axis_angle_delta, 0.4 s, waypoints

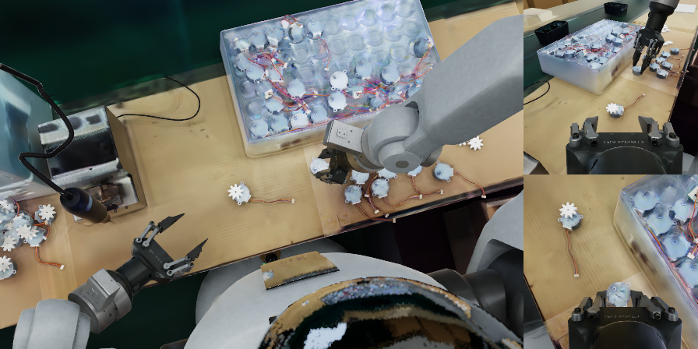R 271 -134 44, 15 28 -95, 87 -49 -1, 37. L 201 139 131, 41 -71 -57, -87 -50 0, 64. Camera 97 34 1014, 19 -5 -98, -25 -97 0

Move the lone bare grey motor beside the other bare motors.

right position: 0.2 -0.5 -2.7; rotation: -0.99 -0.02 -0.11 0.7; gripper: 5.0
left position: 0.0 0.0 0.0; gripper: 6.3
